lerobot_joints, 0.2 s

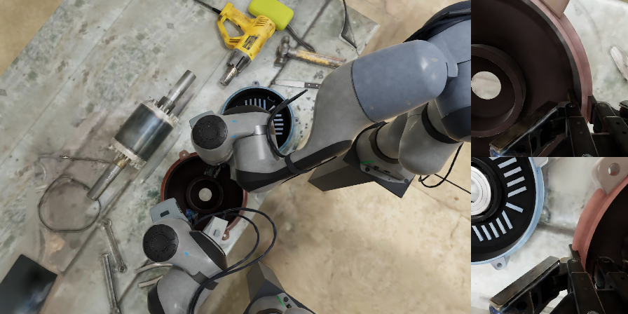R joints 12 7 28 -130 -5 135 30, 402 12 146, -1 -1 -100, -25 97 0, 13. L joints 6 -21 -22 -159 -12 138 -20, 353 237 139, -2 0 -100, -25 97 0, 13. Camera 279 108 1130, 9 -13 -99, -82 -57 0
{"right_j1.pos": 12.1, "right_j2.pos": 6.7, "right_j3.pos": 28.3, "right_j4.pos": -129.5, "right_j5.pos": -5.1, "right_j6.pos": 135.3, "right_j7.pos": 29.5, "right_grip.pos": 15, "left_j1.pos": 6.3, "left_j2.pos": -21.2, "left_j3.pos": -22.5, "left_j4.pos": -159.2, "left_j5.pos": -12.4, "left_j6.pos": 138.4, "left_j7.pos": -19.9, "left_grip.pos": 15}

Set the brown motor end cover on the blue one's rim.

{"right_j1.pos": 12.1, "right_j2.pos": 7.2, "right_j3.pos": 28.2, "right_j4.pos": -129.2, "right_j5.pos": -5.3, "right_j6.pos": 135.7, "right_j7.pos": 29.8, "right_grip.pos": 0, "left_j1.pos": 5.6, "left_j2.pos": -23.3, "left_j3.pos": -22.2, "left_j4.pos": -160.0, "left_j5.pos": -12.9, "left_j6.pos": 137.8, "left_j7.pos": -19.0, "left_grip.pos": 0}
